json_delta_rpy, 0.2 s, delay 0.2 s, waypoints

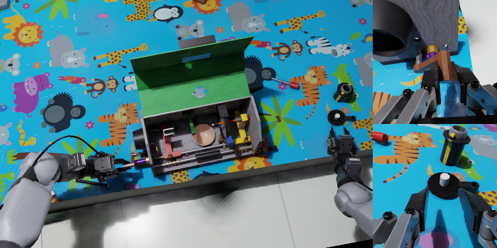R 495 -513 282, 84 -29 -46, -24 -96 17, 39. L 473 210 334, 11 -70 -71, -99 -3 -12, 15. Camera 105 84 1605, 35 -6 -93, -17 -99 0

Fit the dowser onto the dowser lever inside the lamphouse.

{"right": {"position": {"x": 2.6, "y": -8.5, "z": -4.7}, "rotation": {"roll": 0.9, "pitch": 1.0, "yaw": -1.1}}, "left": {"position": {"x": -0.7, "y": 0.2, "z": -0.5}, "rotation": {"roll": -0.3, "pitch": -0.5, "yaw": -0.2}, "grip": 0.00}}
